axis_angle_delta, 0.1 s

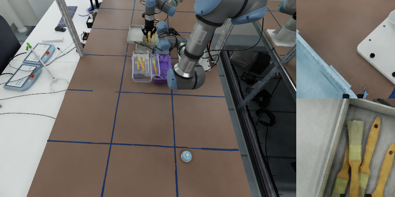R 392 -138 116, 0 0 -100, -97 -26 0, 32. L 208 -54 56, -32 -30 -90, -69 72 0, 16. Camera 380 1118 1009, 0 -56 -83, -100 -3 2

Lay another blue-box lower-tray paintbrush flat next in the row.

right position: 0.0 -0.1 -1.7; rotation: -0.39 0.14 -0.91 0.2; gripper: 3.2
left position: 0.0 0.0 0.0; gripper: 0.0
